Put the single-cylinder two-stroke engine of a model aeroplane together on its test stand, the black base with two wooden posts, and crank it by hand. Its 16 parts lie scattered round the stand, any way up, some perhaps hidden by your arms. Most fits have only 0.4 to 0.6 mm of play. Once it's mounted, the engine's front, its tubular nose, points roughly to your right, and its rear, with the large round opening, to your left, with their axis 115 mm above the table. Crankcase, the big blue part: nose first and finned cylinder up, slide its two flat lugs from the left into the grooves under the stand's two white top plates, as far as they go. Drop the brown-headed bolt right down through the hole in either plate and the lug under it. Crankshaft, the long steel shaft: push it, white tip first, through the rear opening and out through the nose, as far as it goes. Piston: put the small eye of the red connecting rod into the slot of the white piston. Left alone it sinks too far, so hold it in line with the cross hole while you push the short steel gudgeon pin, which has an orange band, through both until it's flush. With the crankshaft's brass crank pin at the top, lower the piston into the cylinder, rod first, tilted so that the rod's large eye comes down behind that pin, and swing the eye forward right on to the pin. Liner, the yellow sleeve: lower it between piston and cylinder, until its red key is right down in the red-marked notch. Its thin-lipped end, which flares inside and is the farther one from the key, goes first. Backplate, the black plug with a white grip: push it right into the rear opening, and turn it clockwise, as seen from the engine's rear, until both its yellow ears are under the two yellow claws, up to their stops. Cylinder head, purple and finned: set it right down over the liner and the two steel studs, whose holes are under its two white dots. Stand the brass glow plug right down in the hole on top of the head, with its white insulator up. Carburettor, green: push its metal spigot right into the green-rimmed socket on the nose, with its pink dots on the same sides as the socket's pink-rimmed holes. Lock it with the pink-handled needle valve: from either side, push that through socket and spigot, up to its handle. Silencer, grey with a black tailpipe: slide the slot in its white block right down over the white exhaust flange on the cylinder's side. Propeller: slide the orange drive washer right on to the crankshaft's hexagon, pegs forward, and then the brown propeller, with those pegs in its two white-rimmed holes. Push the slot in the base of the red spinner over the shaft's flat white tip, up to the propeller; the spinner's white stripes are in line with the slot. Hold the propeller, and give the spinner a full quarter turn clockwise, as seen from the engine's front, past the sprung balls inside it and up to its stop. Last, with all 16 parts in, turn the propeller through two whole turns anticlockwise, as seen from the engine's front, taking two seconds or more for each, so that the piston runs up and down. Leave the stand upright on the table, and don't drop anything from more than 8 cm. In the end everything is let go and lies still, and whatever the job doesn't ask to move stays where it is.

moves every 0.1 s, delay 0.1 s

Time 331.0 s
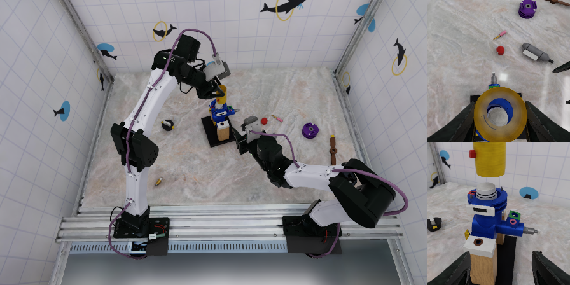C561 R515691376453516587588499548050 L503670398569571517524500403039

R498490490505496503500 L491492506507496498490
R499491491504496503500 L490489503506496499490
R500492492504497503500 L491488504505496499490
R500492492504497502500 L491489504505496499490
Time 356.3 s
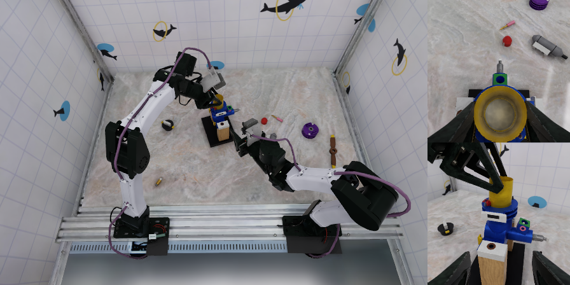C561 R514688373448510585585499552050 L500682400571568521530499405039

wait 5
L500501500500500499490
L500502501501501498490
L500503501
L500505500500501497490
L500506500500501497490
L500508500501502497490
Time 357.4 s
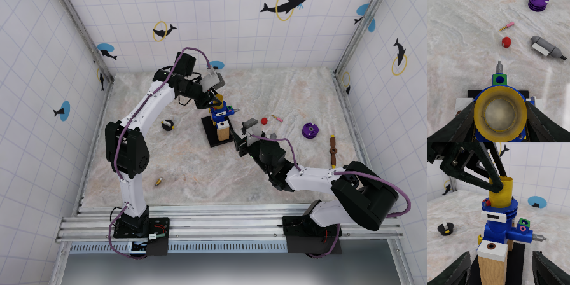C561 R514688373448510585585499552050 L500682400572566521530498405039

L500500500500500500490
L500500500500500500490
hold
hold
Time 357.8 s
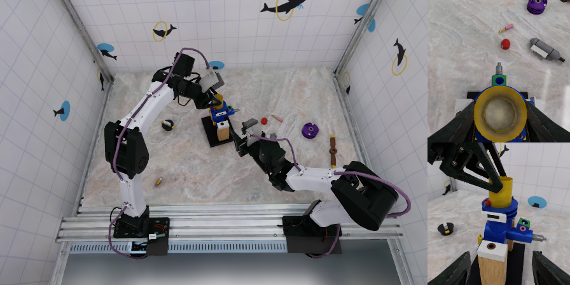C561 R514688373448510585585499552050 L500682400573565520529497404039

L500501500500504500490
L500502499500508500490
L501502499500512500490
L500502498500515500490
L500502498501508500490
L500502497501500499490
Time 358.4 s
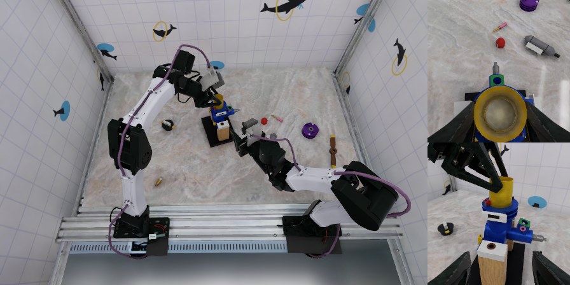C561 R514688373448510585585499552050 L500682400574566514522496403039

L500502498502494499490
L500502498501490500490
L501502498500487501490
L499501499500485501490
